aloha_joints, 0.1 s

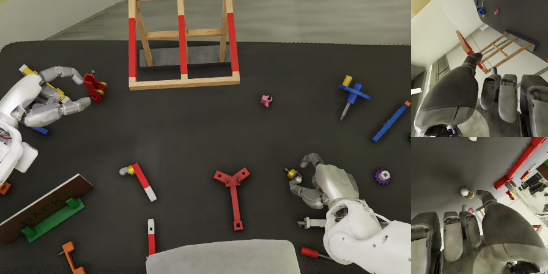R joints 85 -61 -39 112 -76 -43 -34, 409 -186 34, 29 45 -84, -84 54 -1, 40, tips -51 -67 199, -50 -116 199, -28 -73 99, -8 -77 94, 10 -85 84. L joints 96 -84 -11 102 -37 1 -5, 501 283 284, 27 -82 -50, 87 43 -24, 40, tips -51 69 196, -51 119 194, -28 77 99, -7 79 94, 11 85 83. Camera 170 35 1015, 32 1 -95, 2 -100 0
[1.673, -1.460, -0.195, 1.789, -0.639, 0.010, -0.094, 0.42, -0.051, 0.069, 0.196, -0.051, 0.119, 0.194, -0.028, 0.077, 0.099, -0.007, 0.079, 0.094, 0.011, 0.085, 0.083, 1.476, -1.059, -0.677, 1.950, -1.327, -0.752, -0.596, 0.42, -0.051, -0.067, 0.199, -0.050, -0.116, 0.199, -0.028, -0.073, 0.099, -0.008, -0.077, 0.094, 0.010, -0.085, 0.084]

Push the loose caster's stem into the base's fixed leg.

[1.673, -1.460, -0.195, 1.789, -0.639, 0.010, -0.094, 0.42, -0.051, 0.069, 0.196, -0.051, 0.119, 0.194, -0.028, 0.077, 0.099, -0.007, 0.079, 0.094, 0.011, 0.085, 0.083, 1.463, -1.043, -0.670, 1.930, -1.312, -0.756, -0.574, 0.42, -0.051, -0.067, 0.199, -0.050, -0.116, 0.199, -0.028, -0.073, 0.099, -0.008, -0.077, 0.094, 0.010, -0.085, 0.084]
